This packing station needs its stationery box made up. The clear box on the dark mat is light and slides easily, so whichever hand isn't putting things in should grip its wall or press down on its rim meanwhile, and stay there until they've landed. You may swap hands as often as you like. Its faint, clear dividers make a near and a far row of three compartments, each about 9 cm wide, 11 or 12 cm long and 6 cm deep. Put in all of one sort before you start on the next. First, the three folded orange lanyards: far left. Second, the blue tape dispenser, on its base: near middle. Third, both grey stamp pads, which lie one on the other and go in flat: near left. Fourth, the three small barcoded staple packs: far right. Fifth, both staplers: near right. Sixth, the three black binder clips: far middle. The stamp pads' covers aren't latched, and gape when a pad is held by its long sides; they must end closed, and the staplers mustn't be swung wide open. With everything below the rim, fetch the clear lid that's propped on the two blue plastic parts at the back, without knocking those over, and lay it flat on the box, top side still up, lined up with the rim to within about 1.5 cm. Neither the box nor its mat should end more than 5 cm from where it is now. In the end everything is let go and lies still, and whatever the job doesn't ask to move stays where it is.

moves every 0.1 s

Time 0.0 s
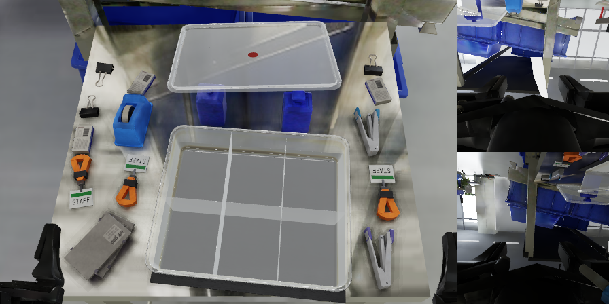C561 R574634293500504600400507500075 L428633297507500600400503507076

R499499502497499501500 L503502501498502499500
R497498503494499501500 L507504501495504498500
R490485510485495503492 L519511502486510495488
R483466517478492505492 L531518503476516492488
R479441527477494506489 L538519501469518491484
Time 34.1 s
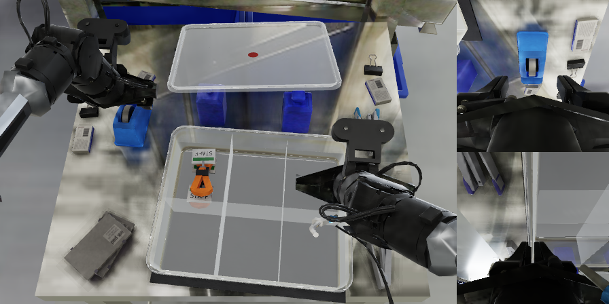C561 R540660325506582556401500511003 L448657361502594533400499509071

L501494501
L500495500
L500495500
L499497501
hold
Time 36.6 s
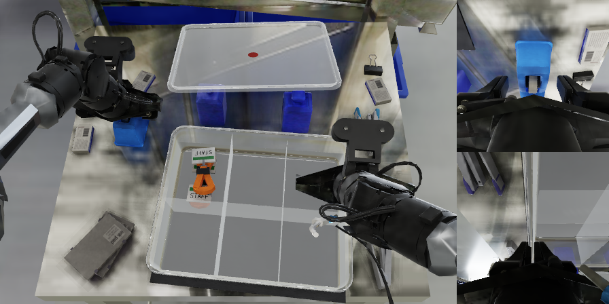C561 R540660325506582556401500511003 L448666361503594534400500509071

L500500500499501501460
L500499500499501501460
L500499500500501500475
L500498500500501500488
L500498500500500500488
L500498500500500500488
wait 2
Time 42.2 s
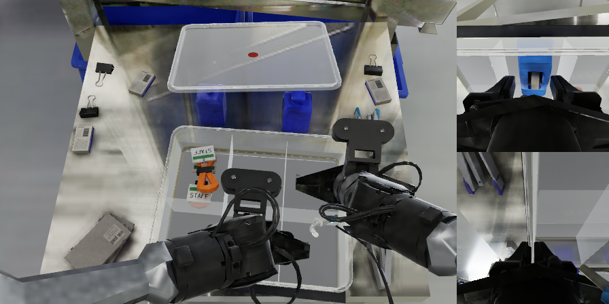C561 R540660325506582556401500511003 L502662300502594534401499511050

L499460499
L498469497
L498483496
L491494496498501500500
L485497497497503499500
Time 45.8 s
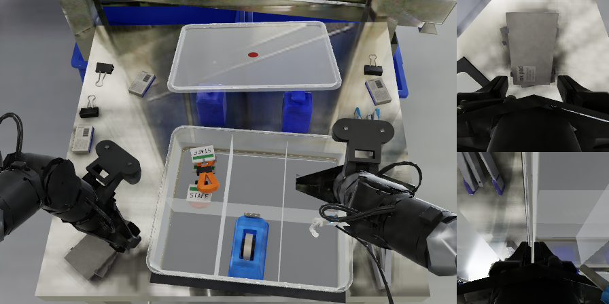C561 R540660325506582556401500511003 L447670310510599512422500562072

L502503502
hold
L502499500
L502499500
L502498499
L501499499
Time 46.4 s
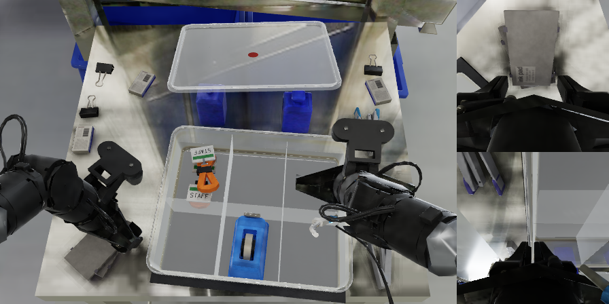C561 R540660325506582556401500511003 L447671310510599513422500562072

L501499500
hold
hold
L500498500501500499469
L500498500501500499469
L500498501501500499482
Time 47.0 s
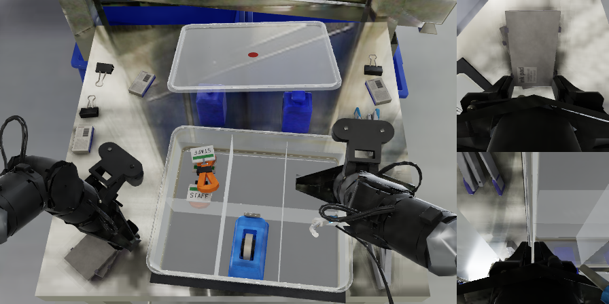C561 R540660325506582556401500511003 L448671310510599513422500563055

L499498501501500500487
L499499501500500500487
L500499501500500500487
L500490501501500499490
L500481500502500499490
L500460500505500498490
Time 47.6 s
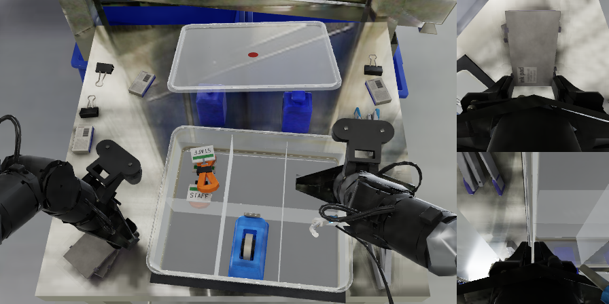C561 R540660325506582556401500511003 L448668310511598515422499563055

L499443500506500498490
L499432500507499497490
L498429499508499497490
L502430501510495495490
L506432503512491492490
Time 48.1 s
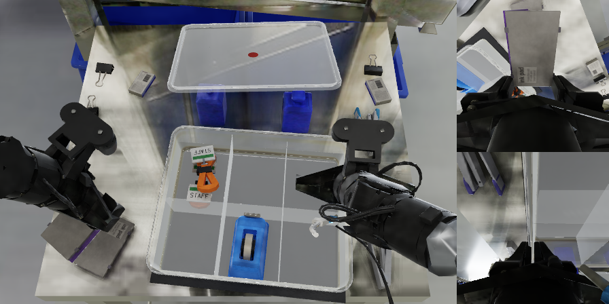C561 R540660325506583556401500511003 L449640311517594528421496561055

L514450508515483488490
L522468512517477485490
L526484517519473486490
L526491522522471488490
L524493523524472491490
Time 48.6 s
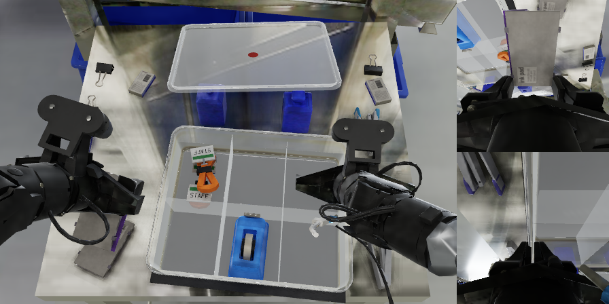C561 R540660325506583556401500511003 L457631312519584550407500536055

L524491524525474494490
L518489521521482496490
L513490518517488498490
L508494514511496501490
L505496511507499503490
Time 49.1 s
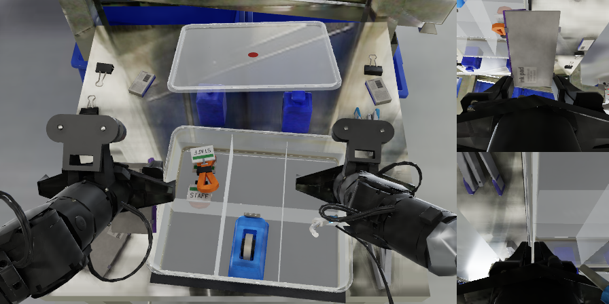C561 R540660325506583556401500511003 L463630316508570571400504508055

L503499510505501504490
L503503510505502505490
L503507510505502505490
L503510510505503504490
L503506509504503504490
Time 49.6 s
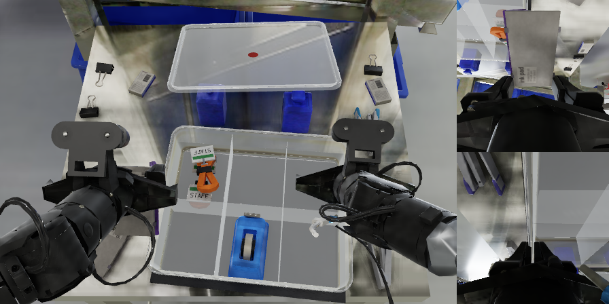C561 R540660325506583556401500511003 L463634316508570571400504507055

L503501509504503504490
L502497510505502505490
L502497510505502505490
L502497509504502505490
L502497509504503505490
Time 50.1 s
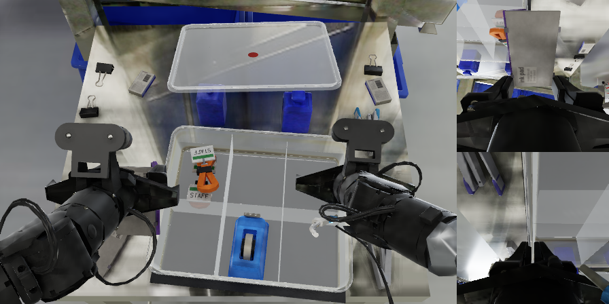C561 R540660325506583556401500511003 L463634317507569572400503508055

L502496507504502504490
L502496505503502502490
L501496503
L501497502
L500498501
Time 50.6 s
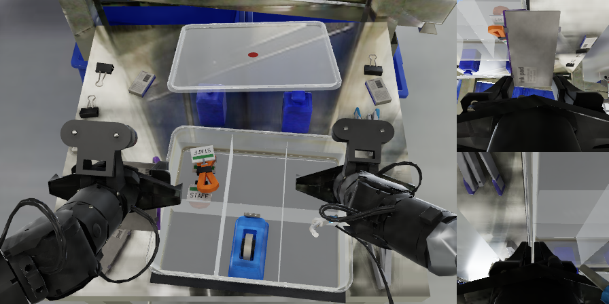C561 R540660325506583556401500511003 L464634318507568573401500510055

L499498501
hold
hold
hold
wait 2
L500503502
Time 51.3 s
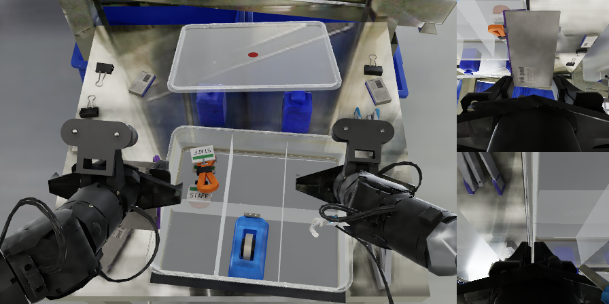C561 R540660325506583556401500511003 L464633318508567574401500511055

L500506505
L503512509
L506517512
L514517509
L518517505
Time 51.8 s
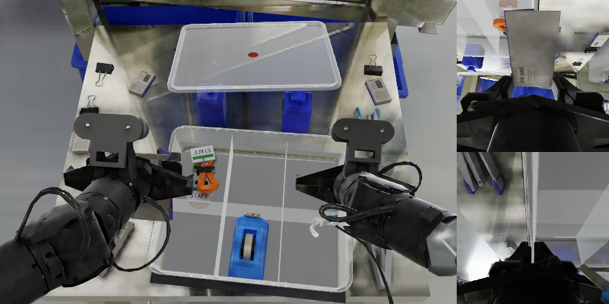C561 R540660325506583556401500511003 L469636322511566575401503511055

L519517503498498504490
L521516502498498504490
L519515502499497503490
L519513503
L512517501
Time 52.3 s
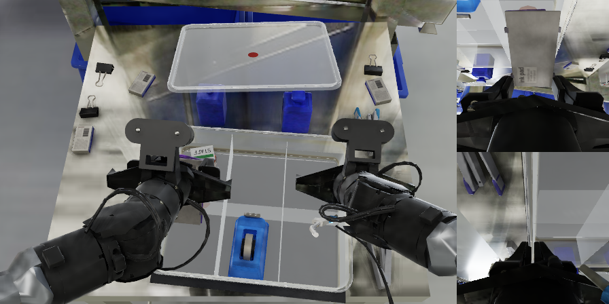C561 R540660325506583556401500511003 L478642324509568573401501512055

L507521499
L501522493
L496525487
L494523481
L492521479
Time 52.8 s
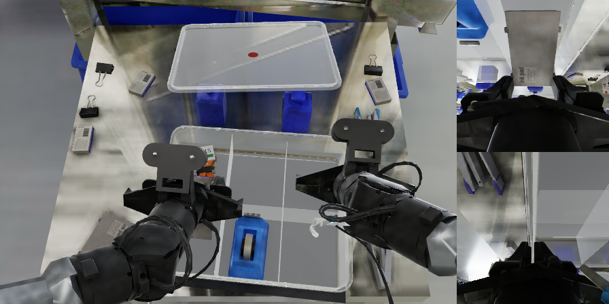C561 R540660325506583556401500511003 L482652321510568573401501512055

L490517476
L489514474501497502490
L488510475501497502490
L485505478502496502490
L483502485503495503490
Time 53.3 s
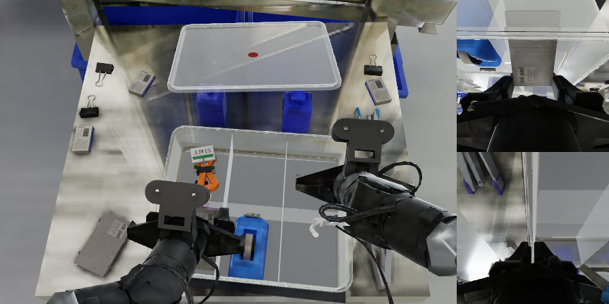C561 R540660325506583556401500511003 L483658310513568572401504514055

L482502491503495504490
L481502495502495505490
L481502497502495505490
L481501498502495505490
L480501499502495505490
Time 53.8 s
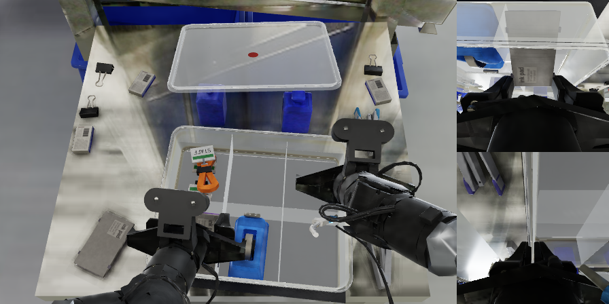C561 R540660325506583556401500511003 L483658309514568572401504514055

L481501499502495505490
L481501499502495505490
L482501500501495505490
L485501501501496504490
L490502501500497503490
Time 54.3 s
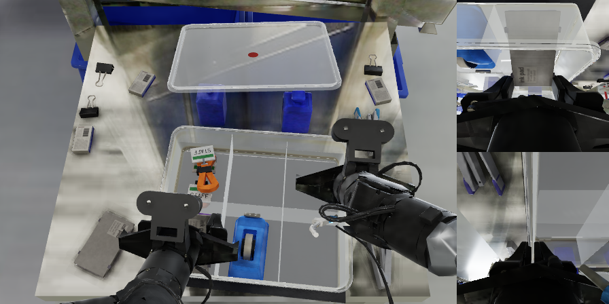C561 R540660325506583556401500511003 L480657308510567574401502512055

L494502501
L498501501
L502498501
L502498501
L502498501
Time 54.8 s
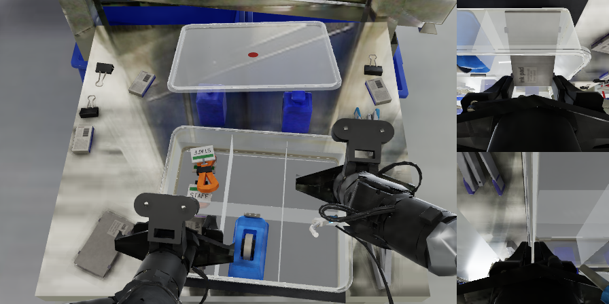C561 R540660325506583556401500511003 L478658308508567573401499511055

L502498501
L502498501
L502499501
L502499501
L502499501
L502499501
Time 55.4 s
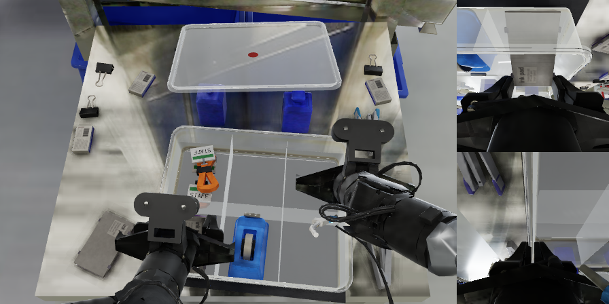C561 R540660325506583556401500511003 L479658308508567573401500510055

hold
hold
hold
hold
L500500500501500500514
L500500500501500500507
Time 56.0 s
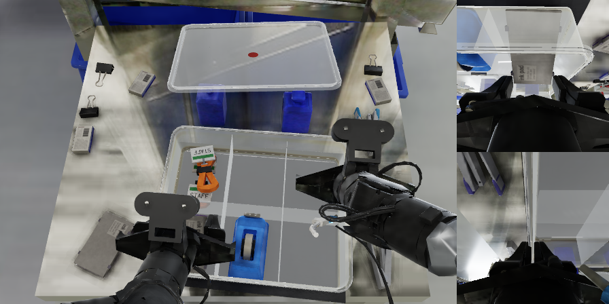C561 R540660325506583556401500511003 L479658308508567573401500510059

hold
hold
L499491500
L499483500
L499479500
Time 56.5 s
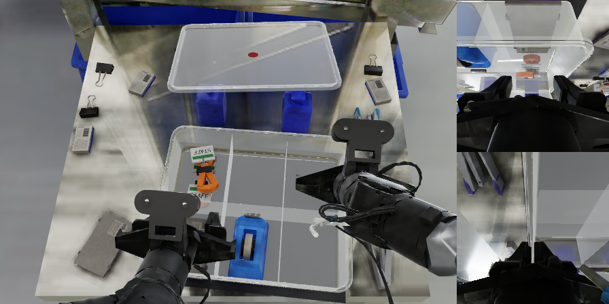C561 R540660325506583556401500511003 L479657309507567574401499510061

L500479499
L499486498498501499500
L499492498
L485496497492505499500
L473498497485509500500
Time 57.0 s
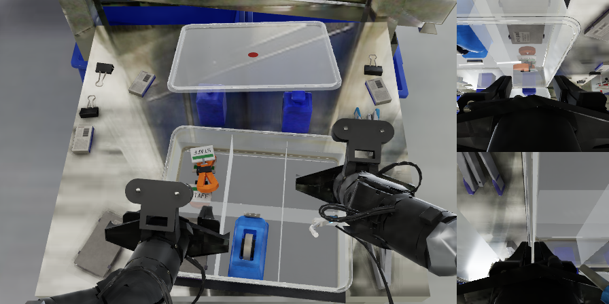C561 R540660325506583556401500511003 L475651310506570571401498511061

L462500495479514501500
L462503493477516501500
L479501493484515499500
L481499495485515498505
L492495499490512495505
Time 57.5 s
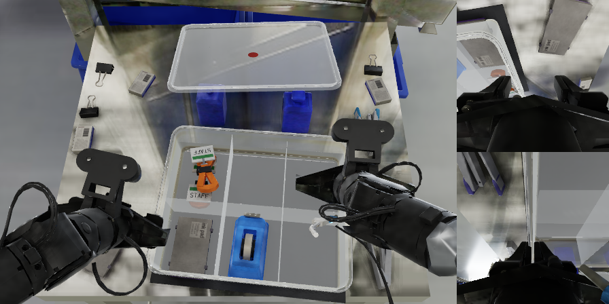C561 R540660325506583556401500511003 L457654308505587549403493523063

L481494500486514497500
L476496502486514497508
L472499503485515499508
L487519505491511497500
L501536508497506495500
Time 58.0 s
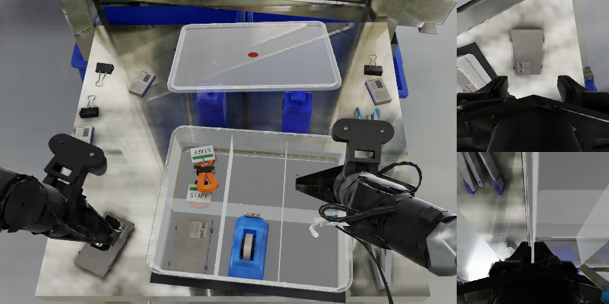C561 R540660325506583556401500511003 L442655306505597524409495540073

L510539510502502493500
L513535512505499493500
L513519514506498493500
L512507514506497493500
L512501512506497493500
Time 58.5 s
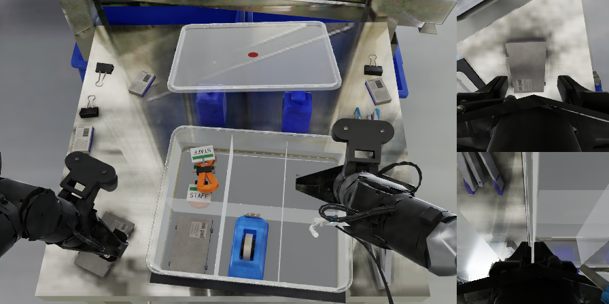C561 R540660325506583556401500511003 L442667305505598520410496544073

L512500511505497493500
L512499511505497493500
L512499511505497493500
L510499510505498494500
L506499508504498496500
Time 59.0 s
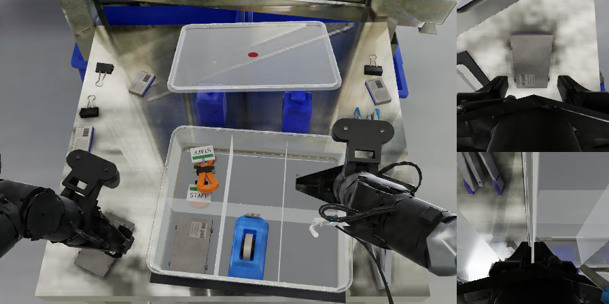C561 R540660325506583556401500511002 L444668307510597523409499542073

L503499505503499498500
L501499503
hold
hold
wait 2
L503505508
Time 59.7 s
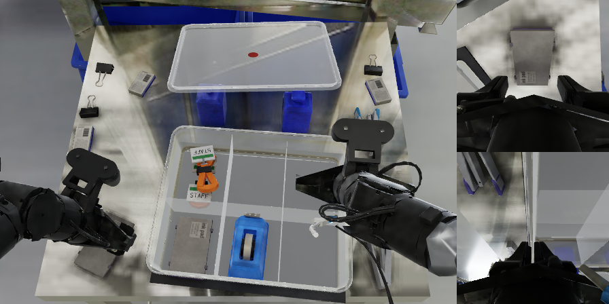C561 R540660325506583556401500511003 L445668308511596525409499542073

L507510515
L508513518
L508512519
L507507513
L506502508
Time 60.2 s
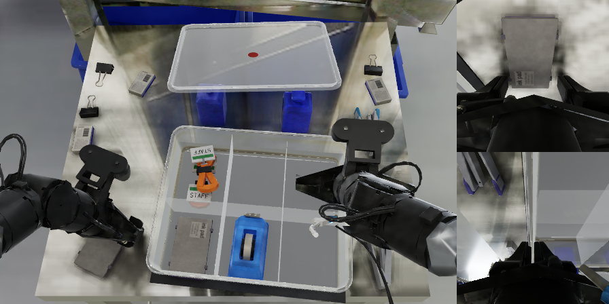C561 R540660325506583556401500511003 L446674312510597524409499541073

L505498505
L504497503
L504498502
L503498502
L503498502
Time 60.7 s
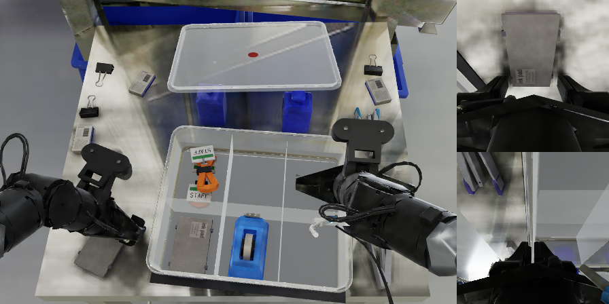C561 R540660325506583556401500511003 L447674313510596525409499541073

L502498502
L501498501
hold
L500499500500500499469
L500499500500500499469
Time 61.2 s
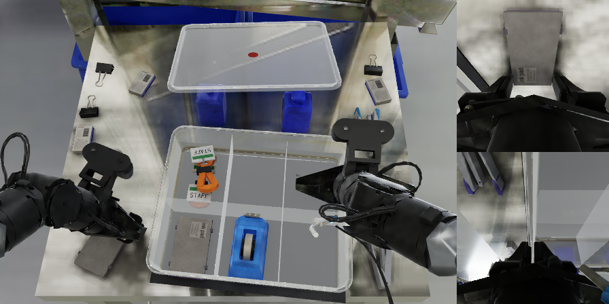C561 R540660325506583556401500511003 L447673313511596525409500541057

L500499501500500500482
L499499500500500500487
L499499500500500500487
L498499500500500501487
hold
L499491499
L499483499
L499462499
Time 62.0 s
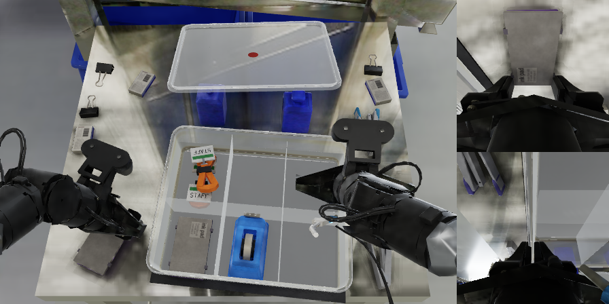C561 R540660325506583556401500511003 L448670314511596525409500541055

L498445498
L498434497
L498431496500500500490
L505431499507495498490
L513432502514491495490
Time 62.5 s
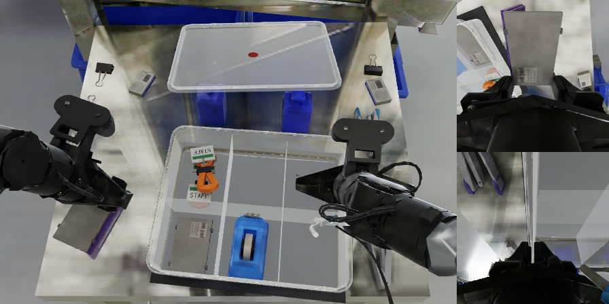C561 R540660325506583556401500511003 L450643315513594530408501539055

L524446508523485493490
L530459513529482492490
L532475518532480492490
L530486520533481493490
L522491517526487495490
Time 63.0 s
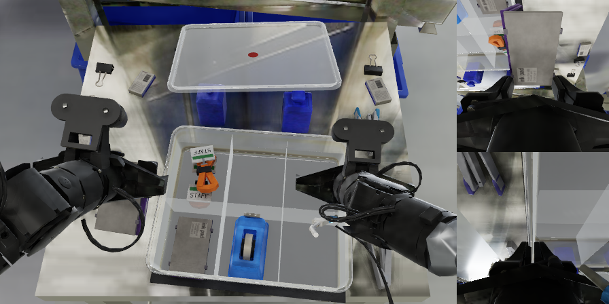C561 R540660325506583556401500511003 L460632318509579560401499517055

L515491514520493497490
L508492511512498500490
L504495508507500502490
L502501506505502503490
L501506506504502503490
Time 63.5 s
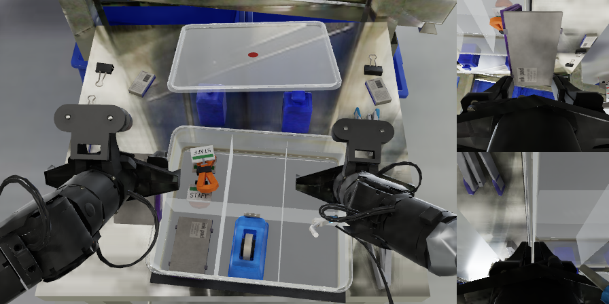C561 R540660325506583556401500511003 L464631320508570571400503508055

L501508506504503504490
L501508506504503504490
L501505506504503504490
L501501505504502504490
L501499505503502504490
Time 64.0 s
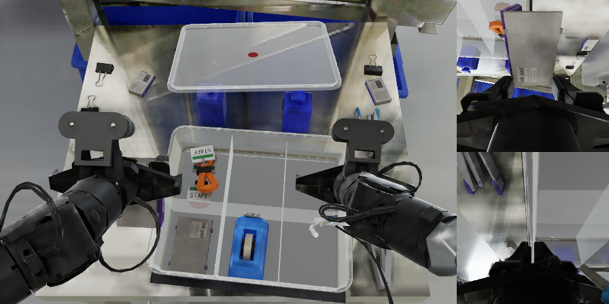C561 R540660325506583556401500511003 L464634320508569572400504508055

L501499505503503504490
L500499505503503505490
L500499505503502504490
L500498504503502504490
L500499503502502502490
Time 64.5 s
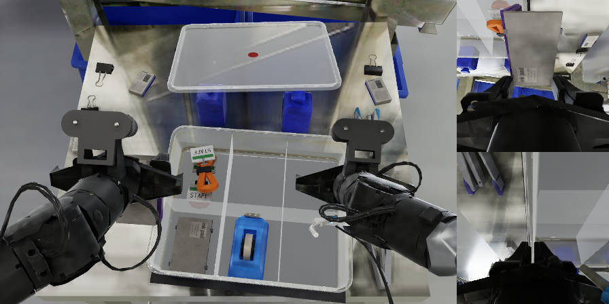C561 R540660325506583556401500511003 L464633321507568573400501509055

hold
hold
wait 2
L499503502
L500506504
L502512508
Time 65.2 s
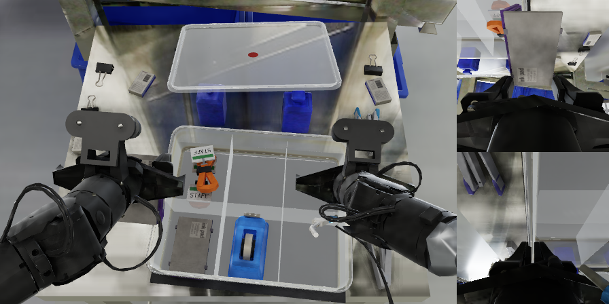C561 R540660325506583556401500511003 L465634321508567573401500511055

L504516511500499500490
L512514509
L516515505
L518515503499498503490
L520514502499498503490
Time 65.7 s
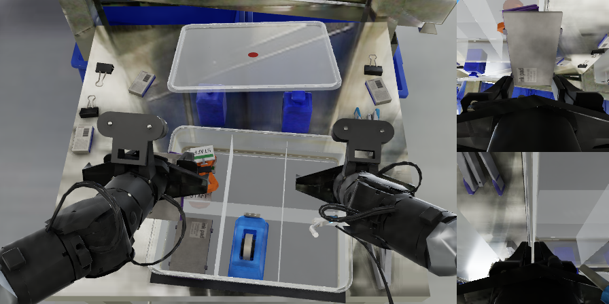C561 R540660325506583556401500511003 L472639325510567574401501513055

L520512503499497502490
L520508504500497500490
L514512502501496500490
L508515500501496499490
L502517494501496499490
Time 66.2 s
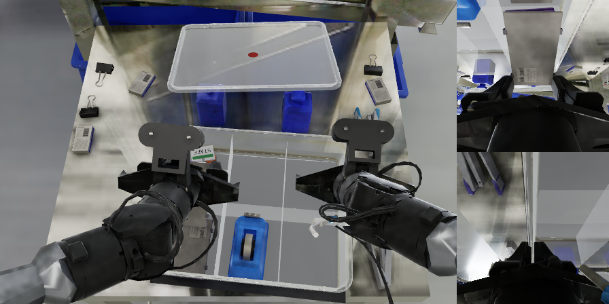C561 R540660325506583556401500511003 L481648325509568573401499513055

L497518489501497499490
L495517482501497500490
L493514479501497500490
L492511477501496500490
L489507476502496500490
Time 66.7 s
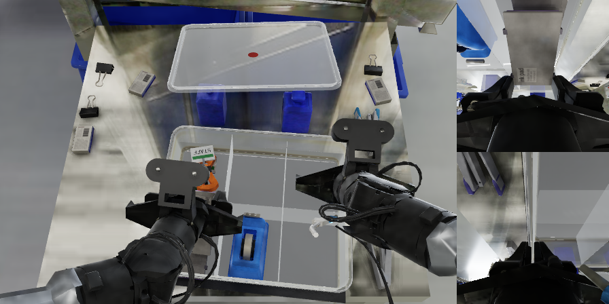C561 R540660325506583556401500511003 L482656317511569572401500515055

L488503478503495501490
L485500481503494501490
L484499487503494502490
L483499492502494503490
L483499497502494504490
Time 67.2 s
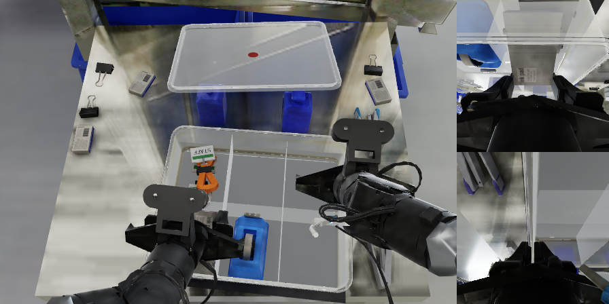C561 R540660325506583556401500511003 L483658310513568572401503515055

L483499499502494504490
L483499500502494504490
L483499500501494504490
L483499500501495504490
L484499501501495504490
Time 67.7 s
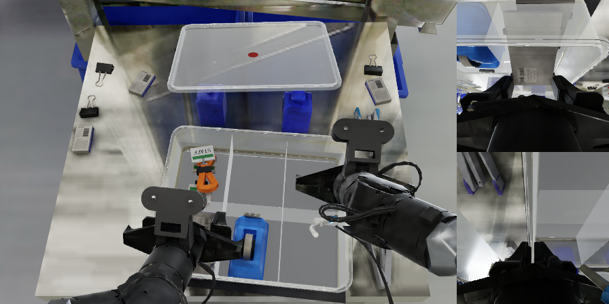C561 R540660325506583556401500511003 L481657309512567573401502514055

L487499501501495503490
L491499501501497502490
L496500501
L502497502
L501497502
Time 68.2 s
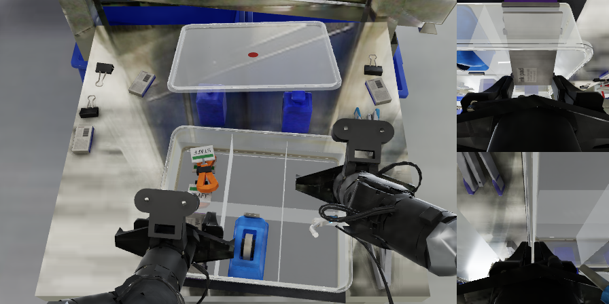C561 R540660325506583556401500511003 L478658309507568573401499511055

L501498502
L501498501
L502498501
L501498501
L501498501
L501498501
L501498501
L501498501
L501499501
L501499500
hold
L501499500500500499514
L501499500500500500507
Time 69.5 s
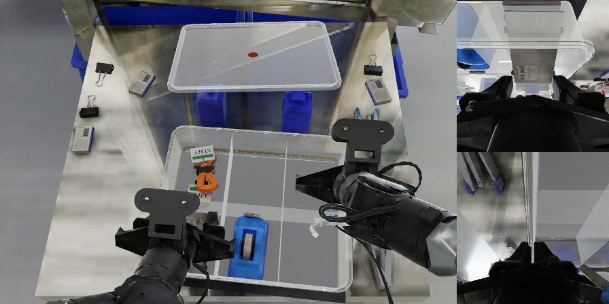C561 R540660325506583556401500511003 L479658309508567574401499511060

hold
L499500500
L499492500
L499485500
L499483500
